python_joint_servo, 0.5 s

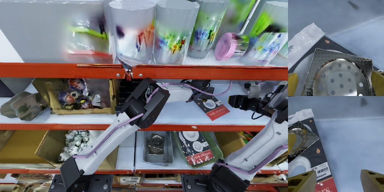R joints -48 104 52 3 -47 -33, 362 -448 391, 84 16 -51, 13 -99 -11, 52. L joints -53 154 126 -4 -14 -19, 457 -303 367, 70 -51 -51, -51 -85 16, 87. Camera -96 22 874, 70 -2 -72, 0 -100 2
right.servo_j([-0.834, 1.821, 0.908, 0.060, -0.826, -0.569])
right.gripper.move(0.052)
left.servo_j([-0.918, 2.685, 2.202, -0.072, -0.250, -0.330])
left.gripper.move(0.087)

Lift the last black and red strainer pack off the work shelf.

left.servo_j([-0.910, 2.787, 2.390, -0.205, -0.204, -0.275])
left.gripper.move(0.088)
